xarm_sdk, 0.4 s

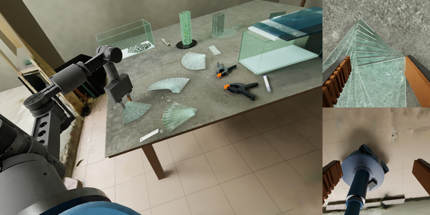R 272 -486 269, -1 0 -100, -67 -74 0, 68. L 455 675 27, -1 0 -100, 99 16 -1, 48. Base. Head 42 48. Camera 176 37 545, 46 58 -68, 64 -74 -20
right.set_servo_cartesian([272.0, -486.3, 269.1, 179.8, 0.2, -41.9])
right.set_gripper_position(850)
left.set_servo_cartesian([455.1, 675.4, 27.2, -179.7, -0.2, 99.5])
left.set_gripper_position(595)
base.move(0.0, 0.0, 0.0)
head.move(42.0, 47.9)

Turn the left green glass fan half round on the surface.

right.set_servo_cartesian([272.1, -486.3, 269.0, 179.7, 0.2, -42.0])
left.set_servo_cartesian([440.2, 682.8, 27.2, -179.7, -0.2, 116.0])
left.set_gripper_position(32)
base.move(-0.2, 0.0, 0.0)
head.move(41.8, 48.0)
